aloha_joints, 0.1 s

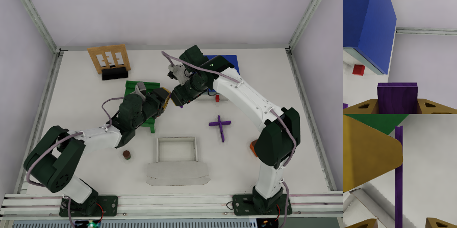R joints 35 106 103 -63 -14 -1, 331 -21 192, 17 41 -90, 65 -73 -21, 29. L joints -35 90 39 39 8 -87, 357 24 173, 71 -68 -21, 14 -15 98, 23. Camera -168 6 954, 50 0 -87, -1 -100 -1
[-0.615, 1.570, 0.681, 0.675, 0.146, -1.525, 0.25, 0.616, 1.854, 1.791, -1.103, -0.237, -0.010, 0.31]

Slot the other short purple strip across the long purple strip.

[-0.615, 1.570, 0.681, 0.675, 0.146, -1.525, 0.19, 0.624, 1.839, 1.753, -1.062, -0.230, 0.000, 0.32]
